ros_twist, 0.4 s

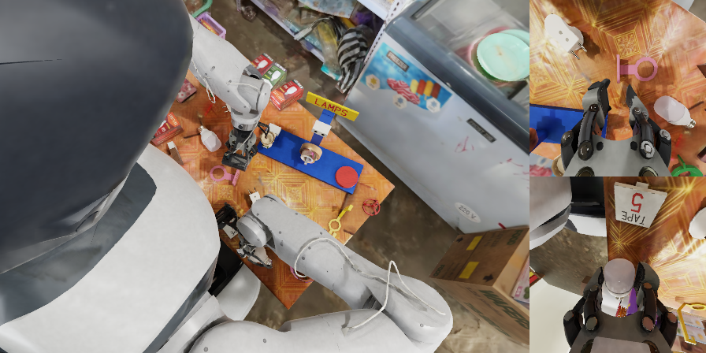R 126 -125 65, -26 -1 -97, 96 6 -26, 56. L 282 85 70, -45 -23 -86, -46 89 0, 25. Camera 128 -177 925, 20 19 -96, 71 -71 1

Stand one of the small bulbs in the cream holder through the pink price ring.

right_twist: {linear: {x: 0.000, y: 0.000, z: 0.000}, angular: {x: 0.00, y: 0.00, z: 0.00}}
right_gripper: {position: 0.049}
left_twist: {linear: {x: -0.017, y: -0.009, z: -0.035}, angular: {x: 0.00, y: 0.00, z: -0.02}}
left_gripper: {position: 0.026}
